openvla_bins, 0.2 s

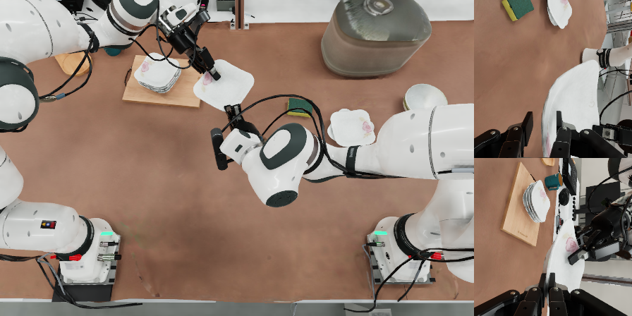R -24 -142 829, -34 -66 67, -9 -69 -72, 7. L -72 -257 894, 63 69 35, 40 10 -91, 32. Camera 1032, -1 -36 -93

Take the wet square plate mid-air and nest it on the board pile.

128 128 128 128 127 128 1 128 128 128 128 128 128 84
